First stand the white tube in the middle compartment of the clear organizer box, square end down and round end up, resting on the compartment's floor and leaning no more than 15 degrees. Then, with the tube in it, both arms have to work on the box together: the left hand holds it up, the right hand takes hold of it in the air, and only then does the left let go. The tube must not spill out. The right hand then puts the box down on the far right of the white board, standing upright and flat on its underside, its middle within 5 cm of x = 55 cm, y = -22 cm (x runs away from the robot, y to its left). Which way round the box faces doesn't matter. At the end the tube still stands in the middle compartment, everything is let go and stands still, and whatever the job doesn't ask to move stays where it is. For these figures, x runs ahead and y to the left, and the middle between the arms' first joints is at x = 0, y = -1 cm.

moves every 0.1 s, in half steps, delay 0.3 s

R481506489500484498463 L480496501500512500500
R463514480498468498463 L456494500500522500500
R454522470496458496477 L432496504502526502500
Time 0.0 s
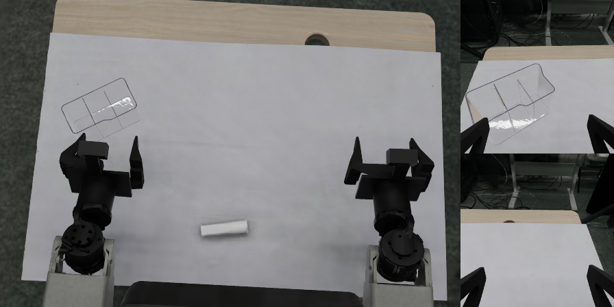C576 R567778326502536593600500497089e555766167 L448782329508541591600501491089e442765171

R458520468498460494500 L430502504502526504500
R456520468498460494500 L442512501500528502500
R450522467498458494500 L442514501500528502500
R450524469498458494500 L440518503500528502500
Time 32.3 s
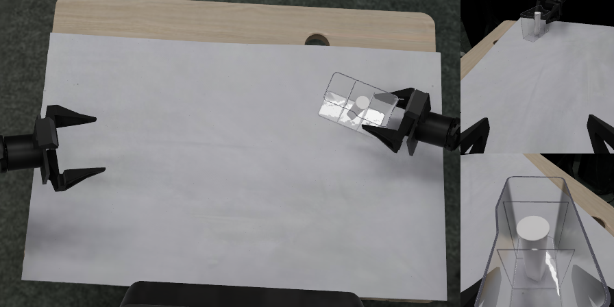C576 R566805348414534537540500592062e634739231 L445778325592535518520500402089e381751207

R500508498
R500508498
R500508498
R500506498
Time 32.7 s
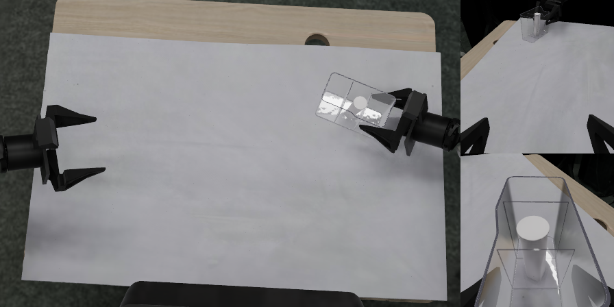C576 R565806348413533537539500592062e633740231 L445778325592535518520500402089e381751207

R500504500
R500504500
R500504500
R500504498
R500504498
R500504498
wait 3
R500502498500500500529
R500502500500500500529
R500494502502500502519
R500490504
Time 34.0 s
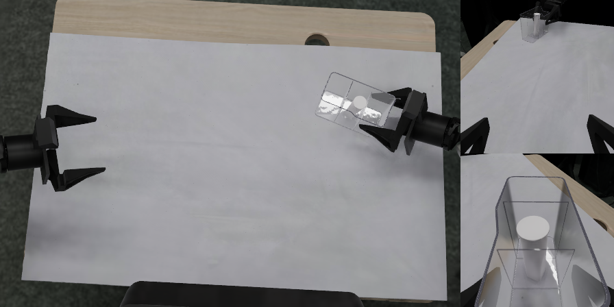C576 R565806348413534537539500592067e633740231 L445778325592535518520500402089e381751207

R500494502
R500496502
R500496502
R528490491
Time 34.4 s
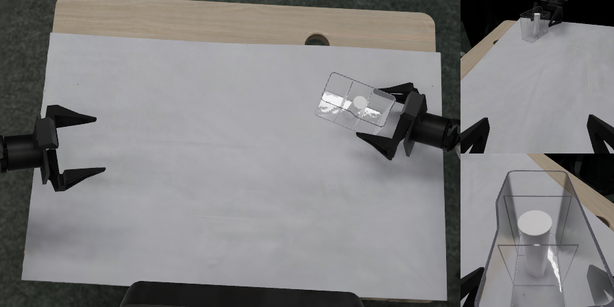C576 R565807348413535536539500592089e633741231 L445778325592535518520500402089e381751207

R555486477
R553492479
R557490477
R551480477
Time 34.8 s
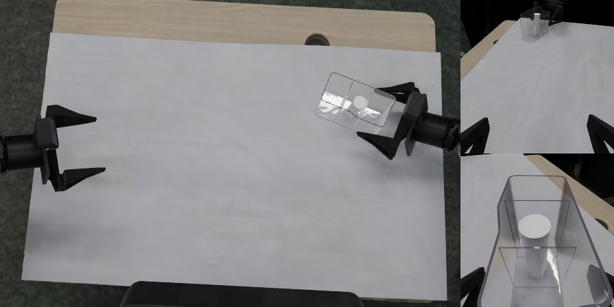C576 R565806348413533537539500592089e633740231 L445778325592535518520500402089e381751207

R545482478
R555462475
R563440473
R545456480
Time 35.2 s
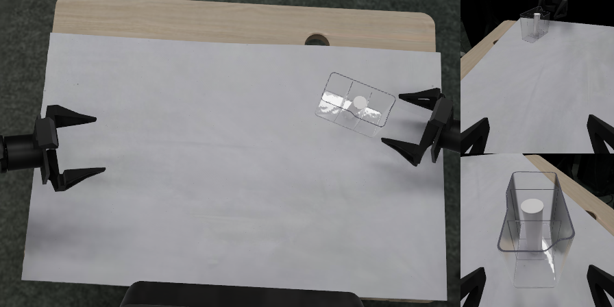C576 R577803343413533537539500592089e639734227 L445778325592535518520500402089e381751207

R526488491
R498502496
R490508493
R494506494
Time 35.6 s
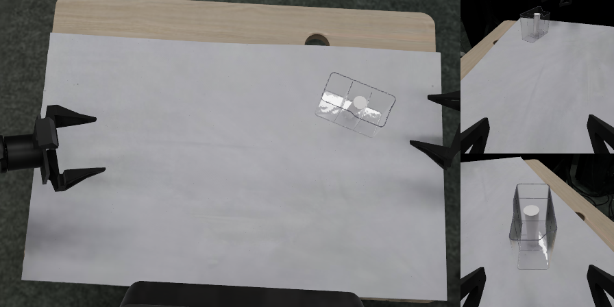C576 R588793340414534538540499592089e646726223 L445778325592535518520500402089e381751207

R498504496
R498502498
hold
hold
